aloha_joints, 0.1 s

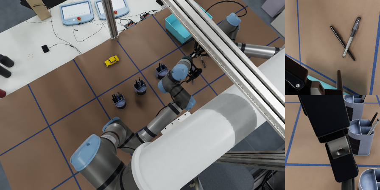R joints 54 -89 111 -21 142 0, 378 -297 282, 1 71 -71, 100 -2 0, 9. L joints -18 -150 -91 -120 -88 89, 377 -247 318, 33 -67 -67, 1 71 -71, 8. Camera 61 329 1361, 25 -17 -95, -56 -83 0
[-0.316, -2.626, -1.594, -2.098, -1.534, 1.561, 0.09, 0.939, -1.559, 1.938, -0.369, 2.475, -0.007, 0.10]

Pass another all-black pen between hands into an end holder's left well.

[-0.317, -2.622, -1.601, -2.095, -1.535, 1.561, 0.00, 0.941, -1.563, 1.941, -0.369, 2.478, -0.007, 0.36]
